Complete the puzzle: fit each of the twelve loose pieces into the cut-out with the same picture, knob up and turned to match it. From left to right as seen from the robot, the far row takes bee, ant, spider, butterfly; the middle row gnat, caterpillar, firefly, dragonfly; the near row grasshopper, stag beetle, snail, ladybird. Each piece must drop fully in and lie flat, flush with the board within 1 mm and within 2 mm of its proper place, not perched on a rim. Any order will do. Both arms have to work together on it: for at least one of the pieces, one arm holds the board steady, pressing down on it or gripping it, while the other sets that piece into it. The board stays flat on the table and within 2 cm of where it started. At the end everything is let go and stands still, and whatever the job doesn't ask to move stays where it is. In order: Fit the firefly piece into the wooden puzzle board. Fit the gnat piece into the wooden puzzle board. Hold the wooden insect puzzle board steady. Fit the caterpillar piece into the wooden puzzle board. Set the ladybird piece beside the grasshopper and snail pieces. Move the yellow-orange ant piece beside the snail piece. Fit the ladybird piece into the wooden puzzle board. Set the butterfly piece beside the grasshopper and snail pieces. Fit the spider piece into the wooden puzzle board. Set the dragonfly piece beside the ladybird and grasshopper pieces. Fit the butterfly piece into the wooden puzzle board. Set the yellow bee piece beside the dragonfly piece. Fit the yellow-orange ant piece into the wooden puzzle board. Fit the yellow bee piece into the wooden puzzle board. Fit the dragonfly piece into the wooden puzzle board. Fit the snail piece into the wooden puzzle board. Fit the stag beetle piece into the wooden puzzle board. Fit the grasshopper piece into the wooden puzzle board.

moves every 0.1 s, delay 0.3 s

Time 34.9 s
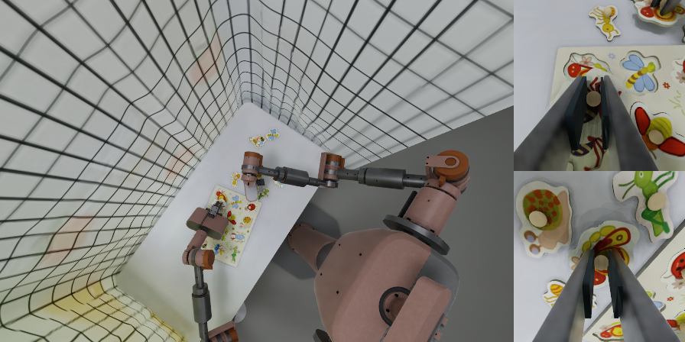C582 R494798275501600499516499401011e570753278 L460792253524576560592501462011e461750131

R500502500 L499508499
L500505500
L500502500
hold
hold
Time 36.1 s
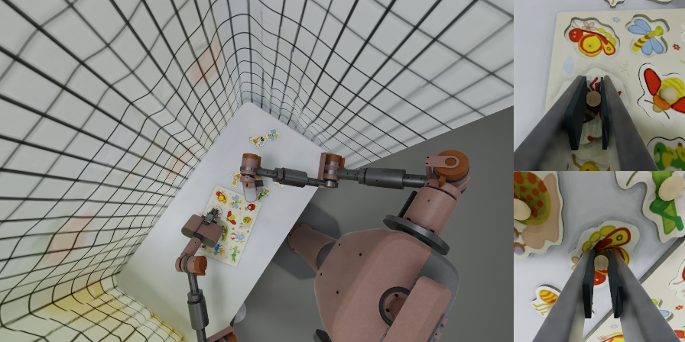C582 R493801275501600499517499401011e570753278 L456797248526576559591500460011e461751126

hold
hold
L501499500
L501497500
L500498500
L500500500
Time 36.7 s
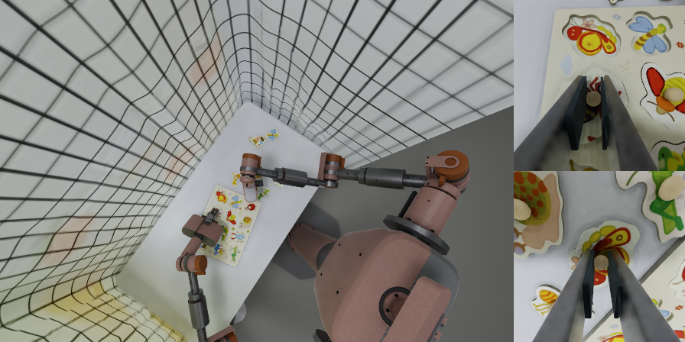C582 R493801275501600499517499401011e570753278 L456798248526576559591500459011e461752126

L500502500
L500503500
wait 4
L501498499
L501495499
L501496500
hold
L500502500
L500506500
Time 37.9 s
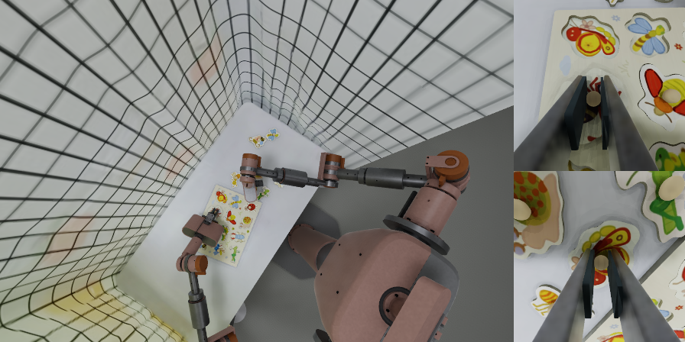C582 R493801275501600499517499401011e570753278 L457797248526576559592500460011e461752126

L500504500
hold
hold
hold
L500499499
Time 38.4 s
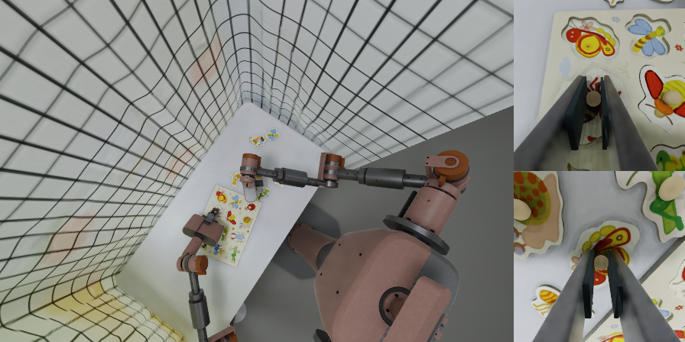C582 R493801275501600499517499401011e570753278 L457798248526576560592500460011e461752126

L499497499500501500490
L499498499
hold
L500502500
L500503500
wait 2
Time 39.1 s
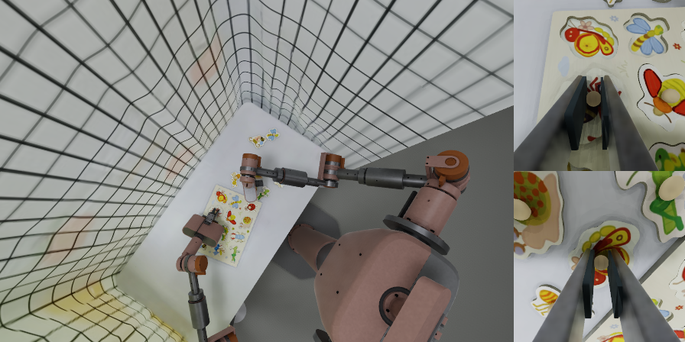C582 R493801275501600499517499401011e570753278 L457798248527576560591500459011e461752126

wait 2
L499497499
L499494499
L499496499
L499498500
L500502500
L500504500
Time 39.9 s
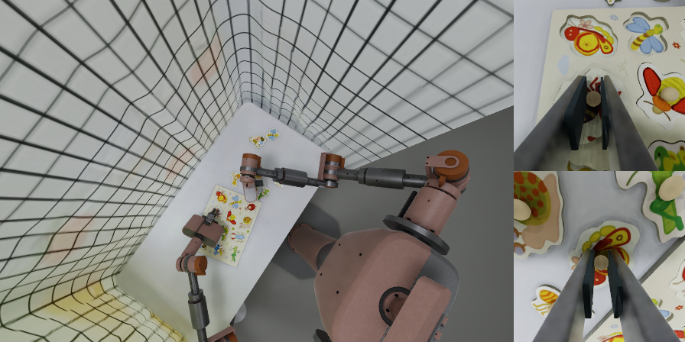C582 R493801275501600499517499401011e570753278 L457798248527576559591500459011e461752126

L500503501
hold
hold
hold
hold
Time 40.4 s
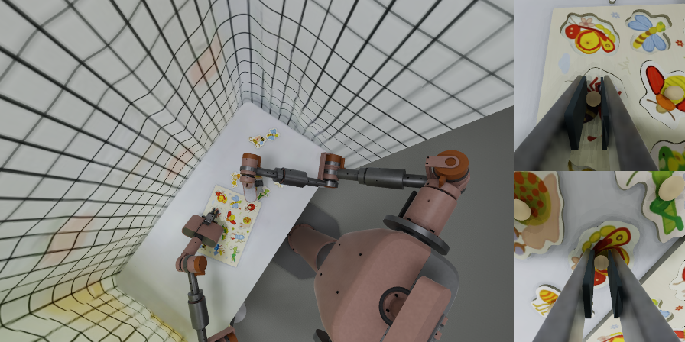C582 R493801275501600499517499401011e570753278 L456798248526576559591500459011e461752126

R500497500500500500514 L500496500500499500520
R500493500500500500513 L500493500500499500520
R501485502 L502486502500500501509
R502479504 L504480503
R508484519503507500500 L517485514496496502500
R515491534504513499500 L529492524493492503500
R524497553505520497500 L546496536490490504500
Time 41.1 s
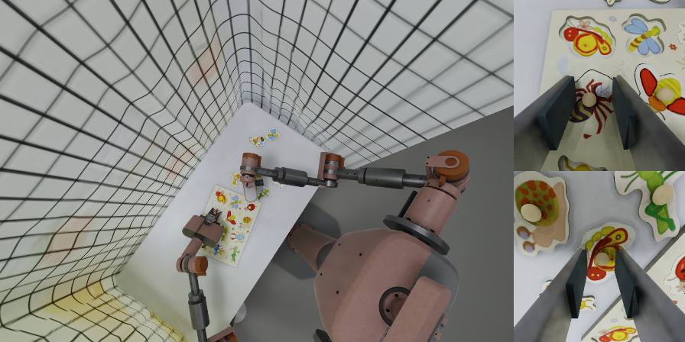C582 R494796275501600500517499401024e570753278 L458794248526576559592500460030e462752129

R531500566507526496500 L558498545487487505500
R535500571507529495500 L560498547487488505500e545502580
R535500572506529495500 L561496547487489503500e552496581
R533500568505526495500 L545499535490491501500
R532500565504524494500 L533501526494495501500
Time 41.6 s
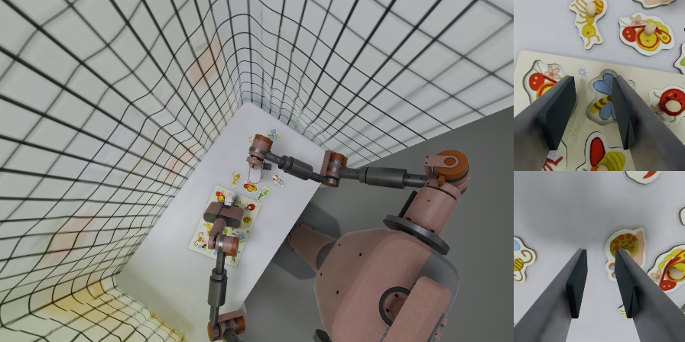C582 R504793300506599509484510402024e571754280 L476793263510588547598499480030e468751148

R525502548502517495500 L515506512497497501500
R517503533501512497500 L506509505
R508507517500506499500 L501508501
R502510506 L500505500
R500508501500499499500 L500502500
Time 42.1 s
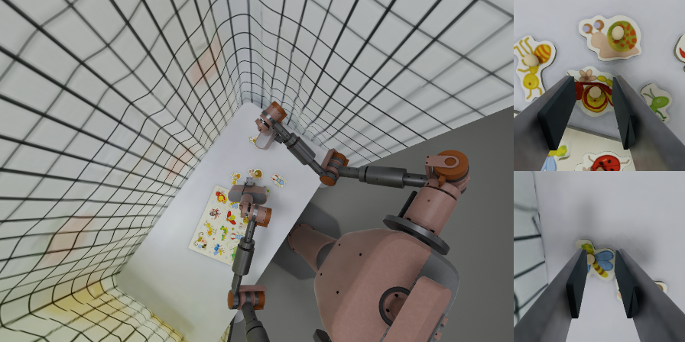C582 R520794331521597511448521417024e569751282 L494794276503593536600500492030e484749172

R500504500
R500502499
hold
hold
hold
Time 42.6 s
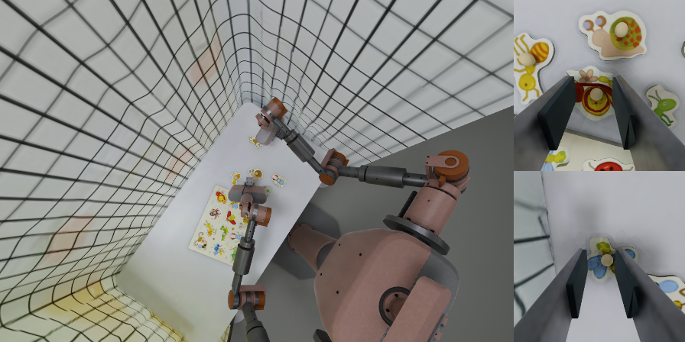C582 R521796335522597511446521419024e568750283 L493796277503593536600500492030e484749171

hold
L501505500
R499501499 L501510499
R498505499 L501510499
R499510499 L501509499
R500510499 L501505499
R500509499
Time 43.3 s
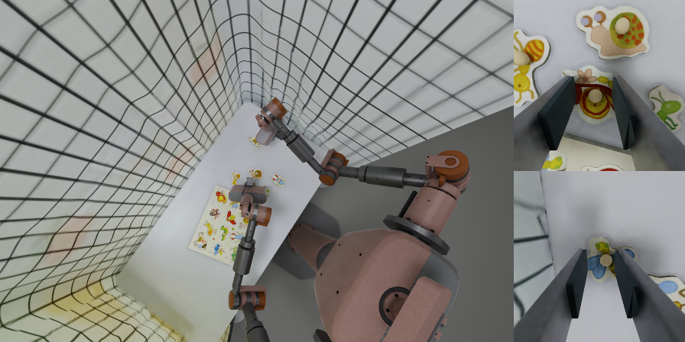C582 R521797334522597511446522419024e568750282 L494799276503593536600500492030e485750171

R500505499
Le505502502
Le505502502
hold
hold
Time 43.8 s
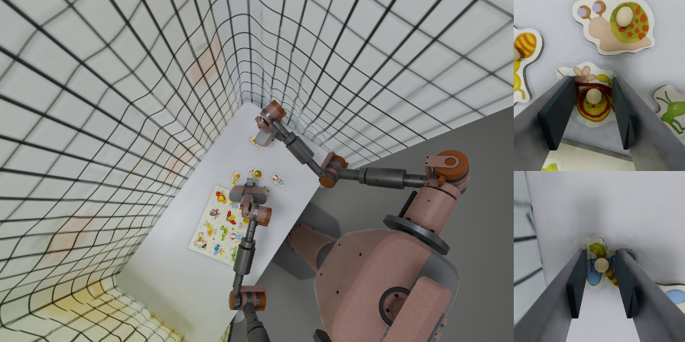C582 R521801334522597511446522419024e568750280 L494800276503593536600500492030e485751170

hold
R501500500500500500483 L500499501499500500477
R501501500500500500483 L500499501499500500477
L501499501500500500494
hold
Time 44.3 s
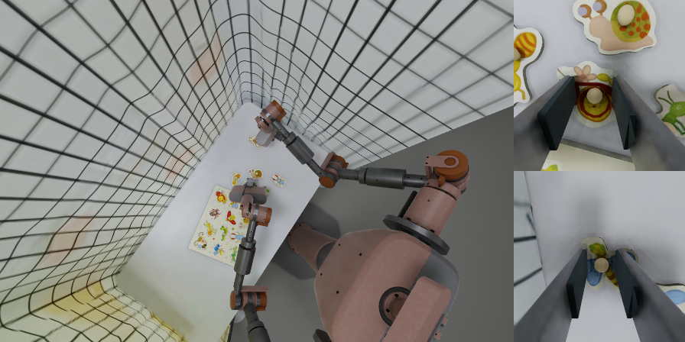C582 R521801334522597511446522419017e568750280 L494800276503593536600500492022e486751170

hold
hold
R500497500499499500490 L500496500
R500494500 L500492500
R500488497500499500504 L497485499500501500490
R500484493 L495479499500502500490
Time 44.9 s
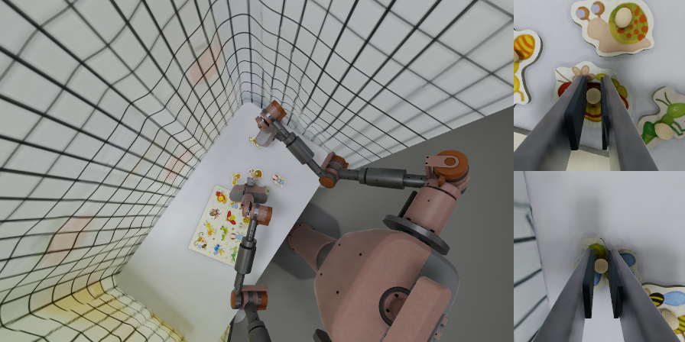C582 R521801334522597511446522419011e568751280 L494800276503594535600500492011e486751171

R498488476501494501490e509510492 L478483493500511500490
R497494459502488501490e518519487 L462490487501520500490
R497499439502481501504 L445495481501525500490
R497500426502476501500 L435499477500529500490
R497500419501472501490 L446501481499523499490
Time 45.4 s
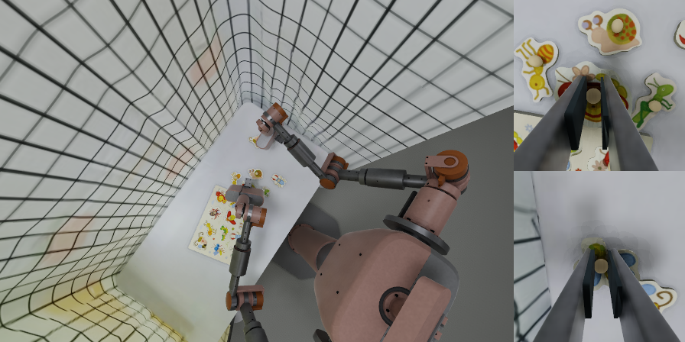C582 R521796327520597512451521416011e570752278 L490793274508594535598500478011e481747170

R496500417501469500490 L459503486499516499490
R496500417501466500504 L478506493500508500490
R497500418501463500500 L492509498
R497500423501462498490 L499508499
R497500428501461497490 L500505500
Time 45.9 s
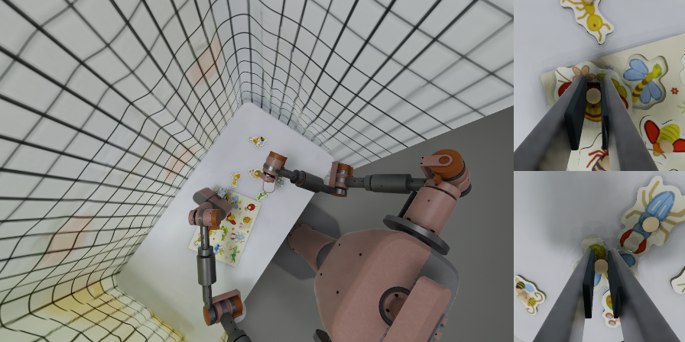C582 R519796288511597521495522403011e581762270 L464794265521594528580500440011e465737164

R498503450501469498504 L500503500e497496500
R499506470501478498500 Le496495500
R499510485500491499490
R499514496
R500511500500501500504
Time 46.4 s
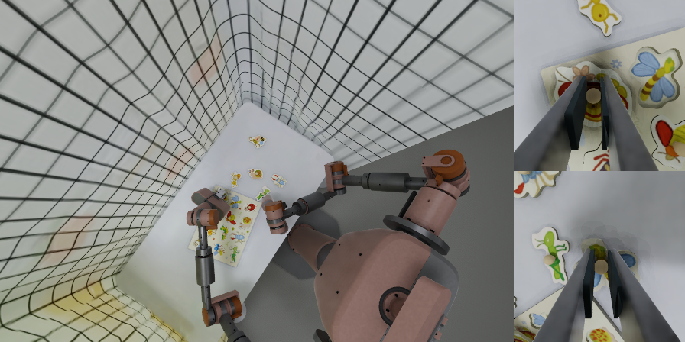C582 R518797251500597524556520420011e580762273 L464797265522593529579500439011e464737164

R501506500
R500502500501501500490
hold
R500500500500500500504e503502497
Re503502497
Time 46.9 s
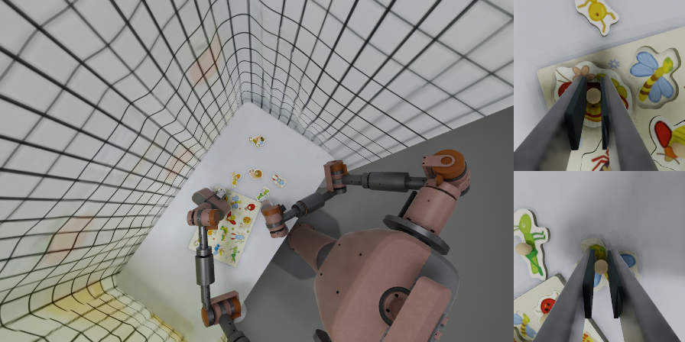C582 R517800250499597524557520420011e580762273 L464797265522593529579500439011e464737163

R500500500500500500490
hold
R500500501500500501504
L498502499500501500490
R500500500500500500490 L497504498500502500490
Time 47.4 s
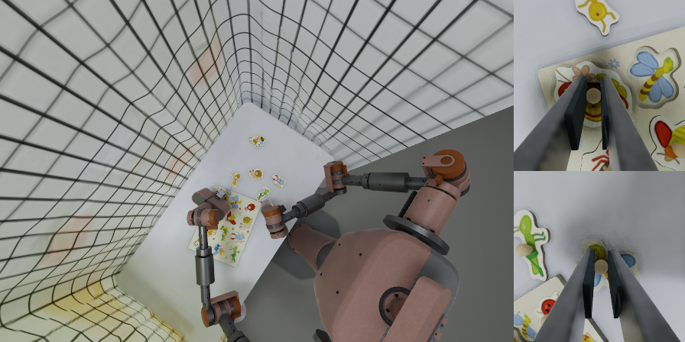C582 R517801250499597525557521420011e580762273 L464796265522593529579500439011e464737163

L498506499
R500500500500500500504 L500506500
L501503500
R500500500500500500490
hold
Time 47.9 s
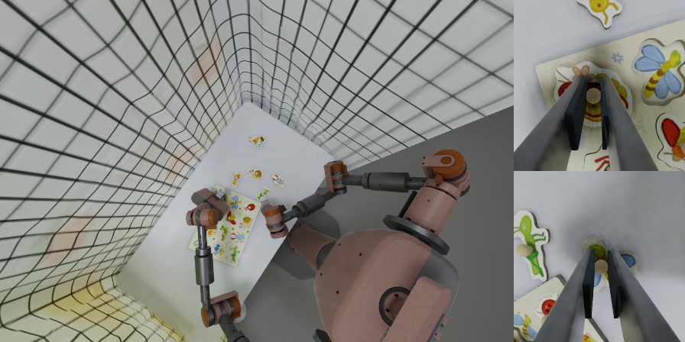C582 R517801250499597525556521420011e580762273 L463798264522593528579501438011e464737163

R500500500500500500504
L500499500
R500500500500500500490 L500497500500501500490
L501498500
R500500500500500500504 L500500500
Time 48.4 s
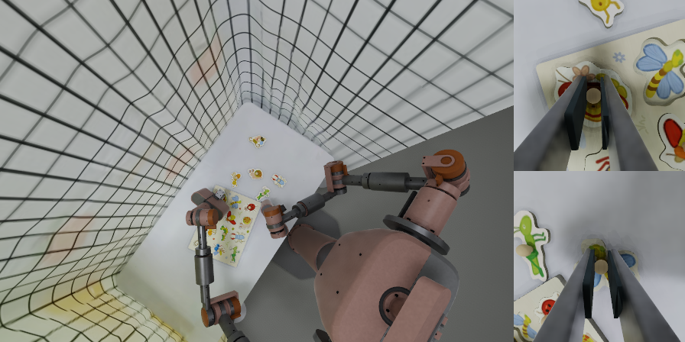C582 R517801250499597525556521420011e580762273 L463798264522593528579501438011e464737163

L500502500
R500500500500500500490 L500503500
L500502500
R500500500500500500504
hold
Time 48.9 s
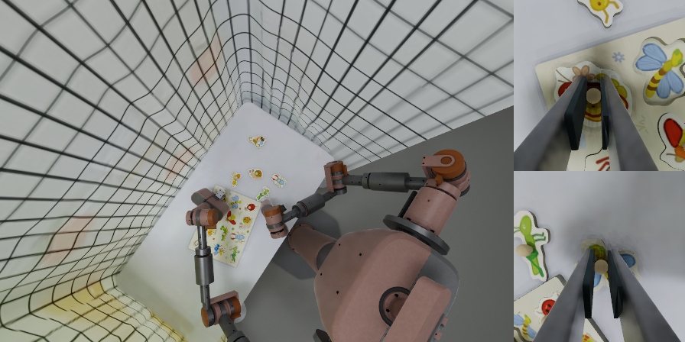C582 R517801250499597525556521420011e580762273 L463798264522593528578501438011e464737163

R500500500500500500490
L501498500
R500500500500500500504 L501497500
hold
R500500500500500500490 L500500500
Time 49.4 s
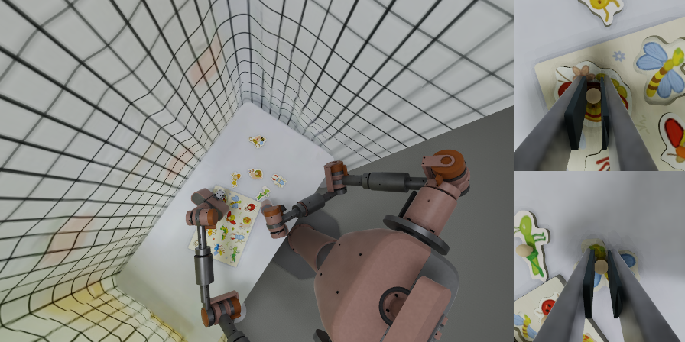C582 R517801250499597525556521420011e580762273 L463799264522593528578501438011e464737163

L500502500
R500500500500500500504 L501504500
L500503500
R500500500500500500490
hold
